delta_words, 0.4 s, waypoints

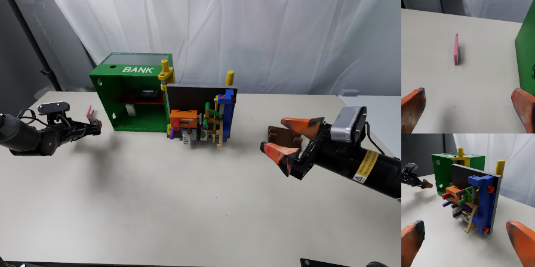R 168 270 274, -70 17 69, 70 2 71, 99. L -415 426 475, -12 51 85, 99 -2 16, 99. Camera 481, 0 70 72, 100 0 0

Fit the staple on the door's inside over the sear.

R left 3 down 18 near 2 tipnear 3 ccw 1 tipright 3 open 1 L left 22 down 8 away 32 tipaway 0 open 1
